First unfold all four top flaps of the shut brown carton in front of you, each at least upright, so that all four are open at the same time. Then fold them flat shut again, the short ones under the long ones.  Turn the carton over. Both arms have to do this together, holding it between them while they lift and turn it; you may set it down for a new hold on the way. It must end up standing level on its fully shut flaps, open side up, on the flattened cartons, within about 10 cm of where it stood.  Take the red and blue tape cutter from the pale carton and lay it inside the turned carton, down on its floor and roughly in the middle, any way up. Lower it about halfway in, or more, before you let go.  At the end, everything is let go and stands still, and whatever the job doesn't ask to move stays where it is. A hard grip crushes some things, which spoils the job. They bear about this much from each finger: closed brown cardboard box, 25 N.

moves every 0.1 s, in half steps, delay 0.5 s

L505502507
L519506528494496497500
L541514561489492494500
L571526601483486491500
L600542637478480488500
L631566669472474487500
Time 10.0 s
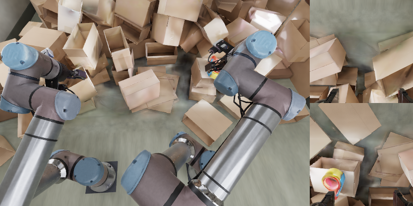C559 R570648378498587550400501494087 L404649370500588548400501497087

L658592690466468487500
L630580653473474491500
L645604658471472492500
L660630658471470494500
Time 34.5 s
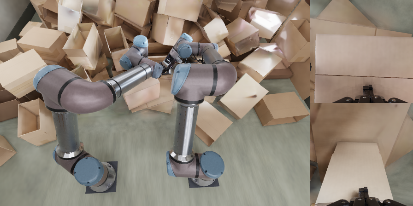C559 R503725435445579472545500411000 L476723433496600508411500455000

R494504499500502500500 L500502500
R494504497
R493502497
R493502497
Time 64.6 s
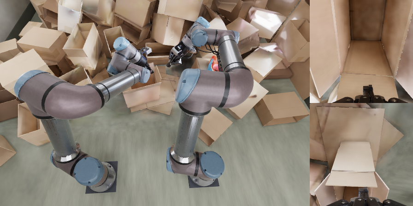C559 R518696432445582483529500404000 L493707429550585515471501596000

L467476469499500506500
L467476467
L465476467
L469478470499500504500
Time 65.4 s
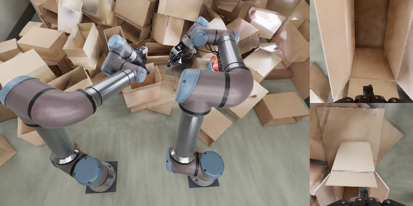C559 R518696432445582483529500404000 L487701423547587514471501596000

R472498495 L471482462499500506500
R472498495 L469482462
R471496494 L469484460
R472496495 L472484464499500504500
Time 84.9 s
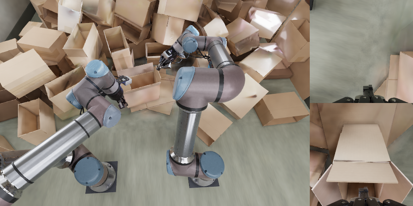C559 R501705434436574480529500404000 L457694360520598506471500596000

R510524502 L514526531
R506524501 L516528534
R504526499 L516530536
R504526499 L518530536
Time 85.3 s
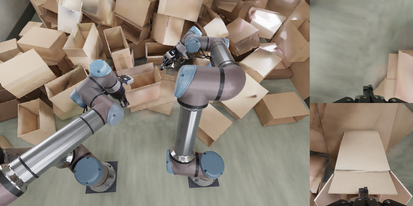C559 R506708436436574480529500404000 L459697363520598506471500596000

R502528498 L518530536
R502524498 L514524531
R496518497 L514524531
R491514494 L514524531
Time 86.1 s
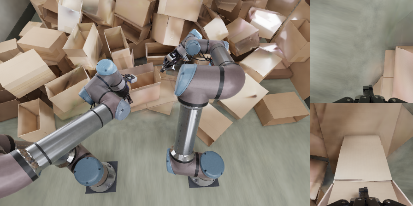C559 R508713436436574480529500404000 L462704370520598506471500596000

R477502492 L517528538
R483502493 L515522529
R481498492 L515520529
R479496492 L514520531
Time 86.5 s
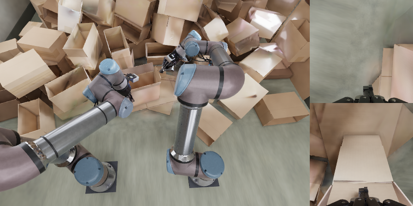C559 R506714436436574480529500404000 L464707374520598506471500596000

R476494489 L516522534
R474492489 L518524536
R472492489 L517526538
R477492492 L514520531
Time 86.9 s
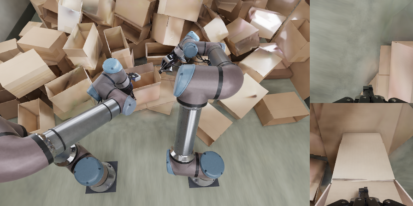C559 R504715435436574480529499404000 L466710378520598506471500596000

R472496489 L514520531
R468500488 L514520531
R464504487 L514520533
R466504487 L513518531
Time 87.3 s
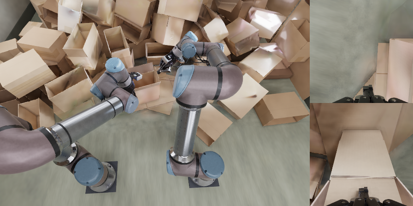C559 R501715434436574480529499404000 L468713382520598506471500596000

R468508488 L510512522
R470510488 L507508516
R474512489 L504504509
R475512491 L503502505
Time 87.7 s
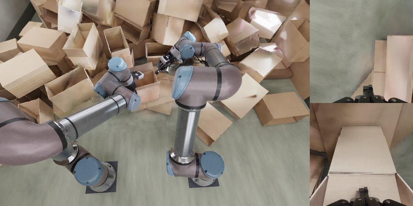C559 R498714433436574480529499404000 L469715386520598506471500596000

R477512492
R483510493
R485512493
R487514493
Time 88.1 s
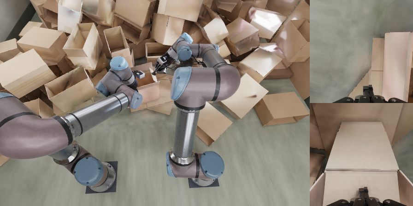C559 R494716432436574480529499404000 L471717389520598506471500596000

R489516494
R489516494
R491514494
R491514496
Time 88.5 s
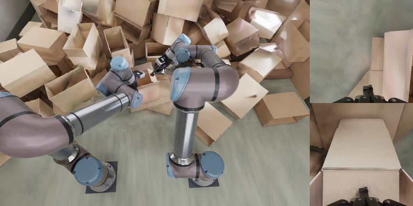C559 R491717431436574480529500404000 L471717389520598506471500596000

R491512496
R493512497
R494510497
R495510495
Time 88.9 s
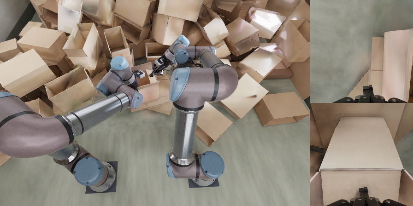C559 R489718431436574480529500404000 L471717389520598506471500596000

R495510495
R497510495
R496510497
R496510497
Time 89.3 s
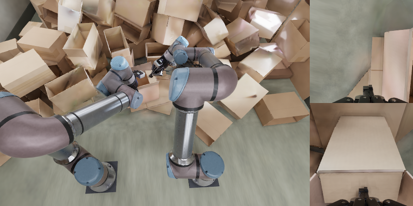C559 R488719431436574480529500404000 L471717389520598506471500596000

R496510497
R496508497
R498508498
R498508498
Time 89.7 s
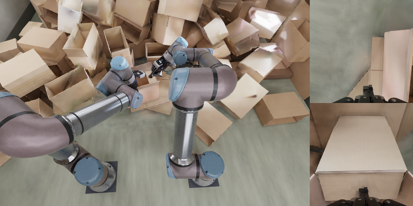C559 R488720430436574480529500404000 L471717389520598506471500596000

R500510498
R500510498
R502508498
R502506498
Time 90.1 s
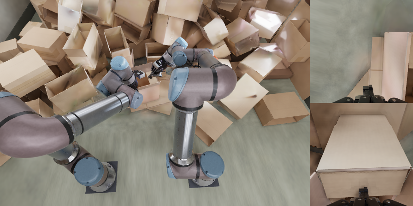C559 R487721430436574480529500404000 L471717389520598506471500596000

R502504498
R502504498
R502502498
hold
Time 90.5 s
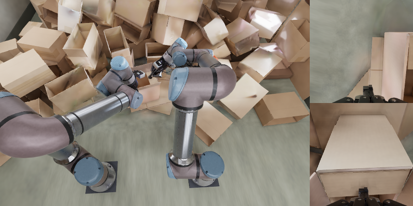C559 R487722430436574480529500404000 L471717389520598506471500596000

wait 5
R497490506
R496478511
R497468518
R496460522
R494458523
R495466517
R494468521
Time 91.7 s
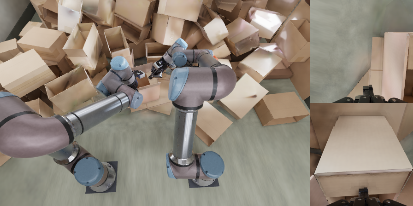C559 R487723430436574480529499404000 L471717389520598506471500596000

R493468525
R492468529
R492466533
R491466535
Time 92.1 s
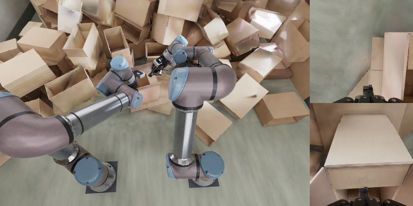C559 R487718432436574480529499404000 L471717389520598506471500596000

R491464537
R491464537
R491472529
R490476531
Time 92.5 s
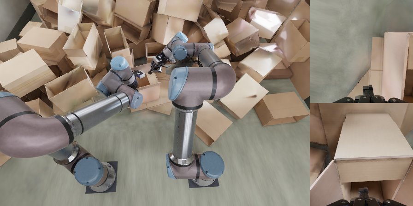C559 R487715435436574480529499404000 L471717389520598506471500596000

R490478533
R489480537
R490480541
R490480545
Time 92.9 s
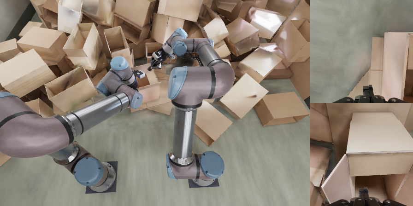C559 R486711439436574480529499404000 L471717389520598506471500596000

R490480545
R488480544
R488490544 L497500507
R488500544 L493500513
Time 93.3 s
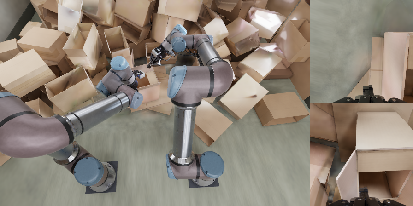C559 R485708443436574480529499404000 L471717389520598506471500596000

R488508544 L490500521
R490514545 L489500524
R490516545 L487500526
R492524533 L489498528
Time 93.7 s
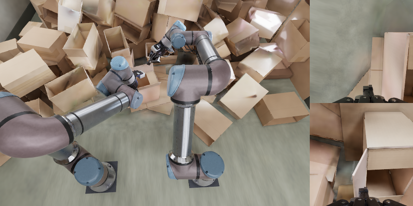C559 R484706448436574480529499404000 L471717389520598506471500596000

R494532521 L488494532
R496540511 L489490535
R497542506 L489488535
R500530490 L489488537
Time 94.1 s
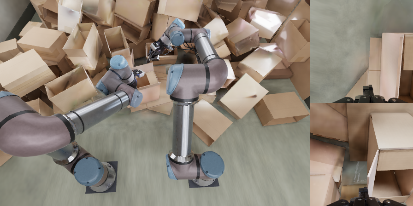C559 R483707454436574480529499404000 L470717391520598506471500596000

R504520476 L489490539
R506508467 L488490541
R509496463 L489490539
R512490459 L489492539
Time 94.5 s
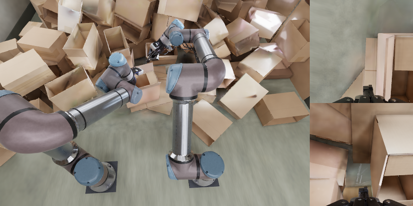C559 R483710457436574480529499404000 L469717395520598506471500596000

R512490457 L488494541
R514490456 L488496541
R511492463 L489498535
R511494461 L489502535
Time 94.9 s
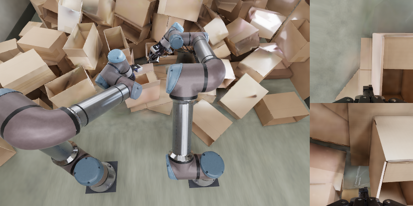C559 R483714454436574480529499404000 L467715400520598506471500596000

R511498461 L489504535
R512500459 L489506537
R510500467 L492506531
R510504467 L492510529
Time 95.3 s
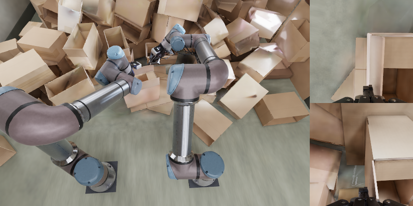C559 R485713450436574480529499404000 L466714404520598506471500596000

R510508469 L492514529
R510510469 L493518527
R508512471 L493518527
R506510479 L494514521
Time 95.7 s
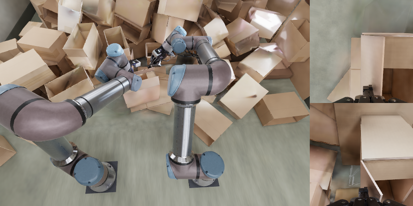C559 R486713445436574480529499404000 L465714408520598506471500596000

R505510483 L494514519
R505512485 L497516516
R505512487 L497516516
R505514487 L497516514
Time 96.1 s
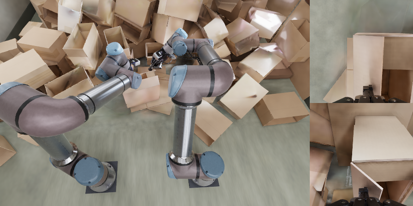C559 R488714441436574480529499404000 L463716412520598506471500596000

R505512487 L497516514
R504512489 L498514512
R502508490 L498512510
R501508492 L498512510
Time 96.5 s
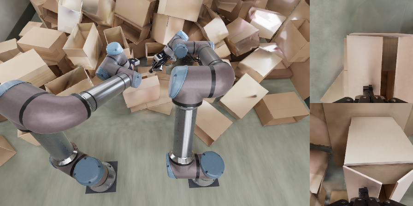C559 R488716438436574480529499404000 L463717414520598506471500596000

R501506494 L499512508
R501506496 L499512508
R501506496 L499510508
R501506496 L499510508
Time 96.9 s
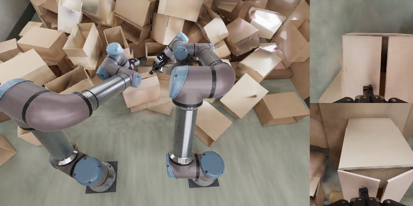C559 R489718437436574480529499404000 L462719415520598506471500596000

R501506496 L499510506
R501506496 L499508506
R500504498 L499508506
R500502498 L499508506
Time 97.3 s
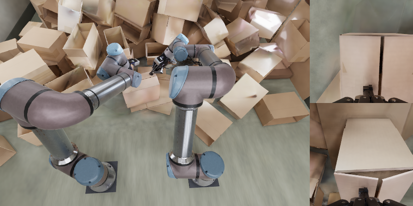C559 R489719436436574480529499404000 L462720416520598506471500596000

R500502500 L501508504
R500502502 L502508502
R500504502 L502508500
R499504504 L502508498
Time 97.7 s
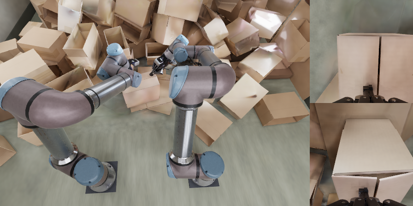C559 R489720435436574480529499404000 L462721417520598506471500596000

R499506504 L502510498
R500506502 L500510498
R500508502 L500510498
R500506502 L500510498
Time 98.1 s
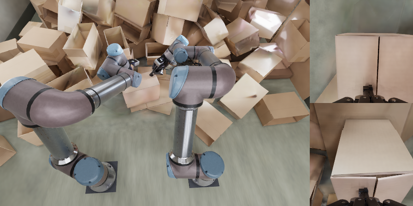C559 R489721435436574480529499404000 L462722418520598506471500596000

R500504502 L500508498
L502506498
L502506498
L502504498
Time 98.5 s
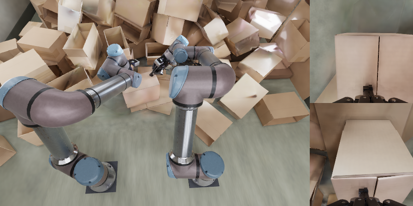C559 R489721435436574480529499404000 L462723418520598506471500596000

L502504498
hold
hold
hold
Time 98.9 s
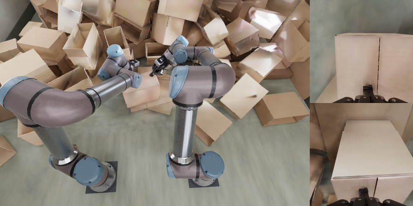C559 R489722435436574480529499404000 L462723417520598506471500596000

hold
R511486496 L492484490
R524470490 L486468479
R534468484509502498540 L477462473507500503540
R538468481517504497540 L468460474517502505540
R541476477525504495540 L464464475527502507540
R536484480525504495540 L469472480529502508540
R536490480528506493540 L467474482531500508540
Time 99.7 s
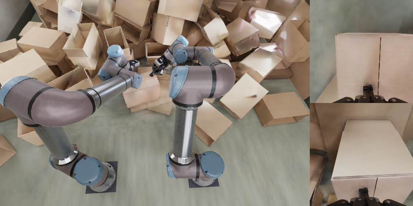C559 R490722435436574480529499404000 L462724417520598506471500596000

R536494480528506493530 L467476482531500508528
R539496479530506493519 L463476479533500508520
R538496481530506493519 L465478479531500508519
R538500481530506493507 L463480479533500508505
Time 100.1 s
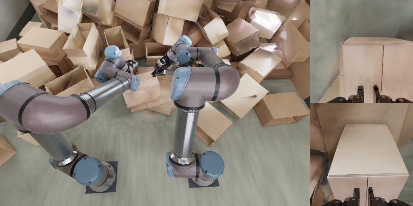C559 R494719433437576485528504404022 L459720414519598511471495596024

R538506481530506493500 L461482478533500508500
R540510481532508492500 L459484478535502509500
R538510483530506493500 L461484480533502508500
R533518486530506491500 L461488480533502508500
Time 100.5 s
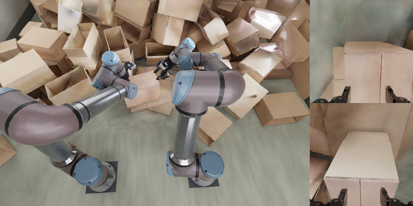C559 R498718431438579493526513404053 L455718412516596522472483595055

R529524489530506491500 L459490480533502508500
R526532493530506491500 L457492480535500509500
R521532496530506493500 L461494480533500508500
R516534501530508493500 L459498482533500508500
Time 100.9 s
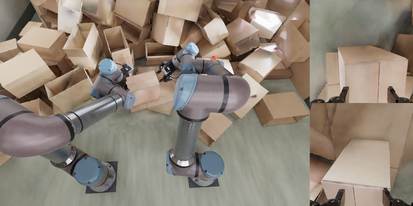C559 R503719428441580506524525406059 L450716409512593536473468591060

R509536504530508493500 L459504482533500508500
R505538507532508494500 L458508484535500509500
R503538507528506493500 L462510485533500508500
R499536508528506493500 L464514487533502508500
